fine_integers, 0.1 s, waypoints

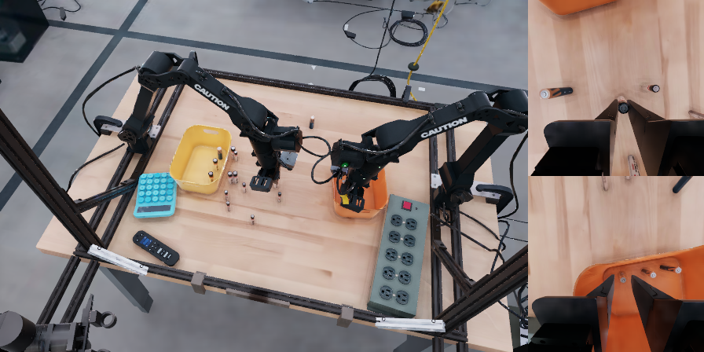R -62 -173 68, 2 27 -96, 100 -5 0, 24. L -46 22 45, -2 -27 -96, -99 11 -1, 13. Camera -666 -84 993, 54 12 -83, 22 -98 0
-6223,-17286,6787,-21321,-20234,-2949,2432,-4550,2153,4514,19567,-21911,2814,1315

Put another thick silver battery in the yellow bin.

-6804,-13180,13649,-21361,-20129,-2751,2576,-3211,7022,8502,19520,-21828,2888,0
